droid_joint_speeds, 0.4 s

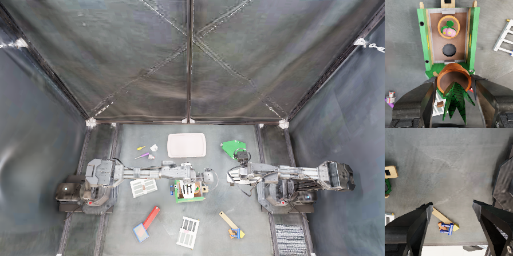R joints -7 -24 36 0 77 82, 26 -244 167, 0 0 -100, 1 -100 0, 54. L joints 2 21 -17 0 85 -5, 13 12 170, -1 0 -100, -99 -11 1, 44. Camera -208 8 1243, 44 -2 -90, 0 -100 3

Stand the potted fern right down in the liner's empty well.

[0.00, 0.00, 0.00, 0.00, 0.00, 0.00, 0.12, 0.01, 0.02, 0.37, 0.00, -0.39, 0.01, 1.00]
